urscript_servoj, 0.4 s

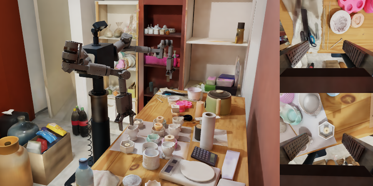R joints -41 12 36 -110 90 73 62, 403 -501 148, 9 -3 -100, -34 -94 0, 79. L joints 24 48 -48 -101 -85 106 -65, 432 397 176, -1 0 -100, 0 -100 0, 81. Camera 932 -1741 851, -32 88 -34, 94 34 0
servoj([-0.7231, 0.2091, 0.6277, -1.9236, 1.5752, 1.2673, 1.0883]) # right
rq_move(5) # right
servoj([0.4171, 0.8448, -0.8301, -1.7573, -1.4904, 1.8509, -1.1372]) # left
rq_move(0) # left

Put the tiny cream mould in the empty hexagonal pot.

servoj([-0.7092, 0.2015, 0.6344, -1.9252, 1.5832, 1.2781, 1.0864]) # right
rq_move(0) # right
rq_move(1) # left
